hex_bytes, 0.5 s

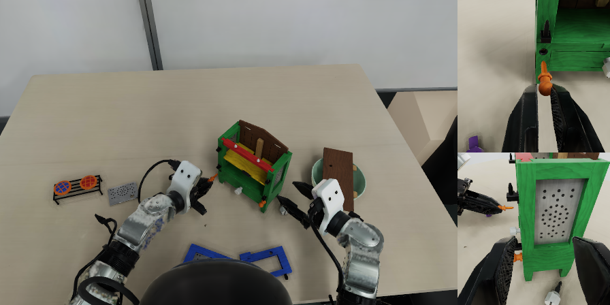R 141 548 334, -67 19 72, 73 0 68, 46. L -34 613 401, 60 37 71, 78 -3 -63, 11. Camera 671, 2 78 63, 100 -2 0

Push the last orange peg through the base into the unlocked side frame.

8008008008008008006B8806800814800800800FFF
